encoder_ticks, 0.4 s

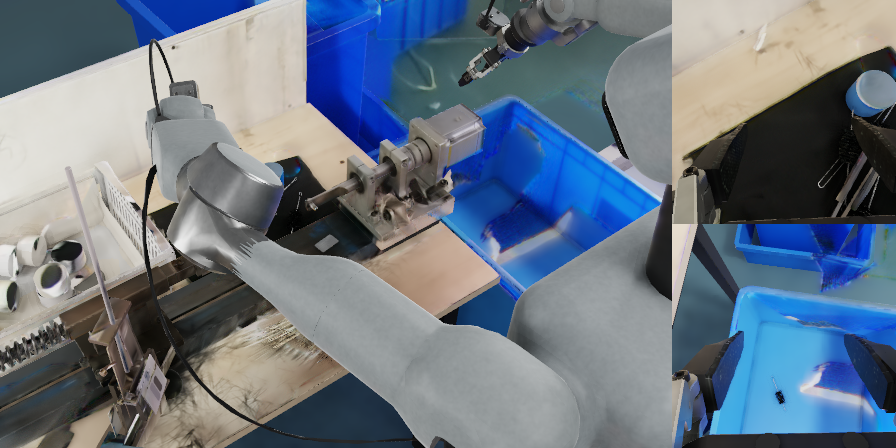R joints 47 32 -96 71 107 -39 1, 687 -423 153, 54 7 -84, 13 -99 1, 74. L joints -36 -76 106 -43 -119 29 16, 799 97 107, 48 -33 -81, -51 -86 5, 74. Camera -205 541 1077, 56 -40 -72, -58 -81 0
2581,2415,958,2859,3268,1599,2058,74,1639,1187,3251,1556,695,2373,2233,74

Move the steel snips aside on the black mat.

2581,2415,958,2859,3268,1599,2058,75,1625,1149,3357,1586,757,2384,2440,75
